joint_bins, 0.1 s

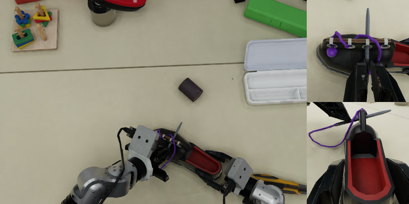R joints 2 -36 13 2 27 -10 45, 253 -95 35, 55 82 -18, 83 -56 0, 49. L joints -32 27 -20 -22 -81 65 30, 280 -3 60, 50 -61 -61, -52 -78 34, 6. Camera 66 31 930, 36 -1 -93, -3 -100 0

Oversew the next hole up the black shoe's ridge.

129 128 127 127 128 128 126 20 128 128 128 128 128 128 128 54
